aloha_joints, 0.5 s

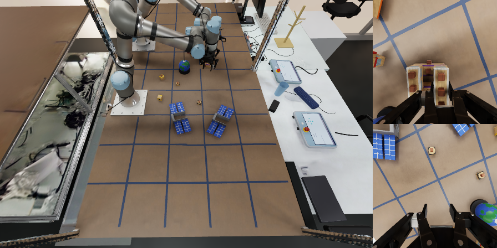R joints 94 -72 95 -114 -90 118, 586 -203 177, 0 0 -100, -91 41 0, 55. L joints -105 -129 -81 -60 90 -82, 646 58 68, 0 0 -100, 92 -39 0, 32. Camera 434 -1131 991, -1 49 -87, 100 -1 -1
[-1.832, -2.244, -1.417, -1.048, 1.567, -1.439, 0.36, 1.642, -1.263, 1.658, -1.984, -1.567, 2.058, 0.63]

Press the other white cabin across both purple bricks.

[-1.833, -2.249, -1.422, -1.040, 1.564, -1.441, 0.00, 1.642, -1.263, 1.658, -1.984, -1.567, 2.058, 0.63]
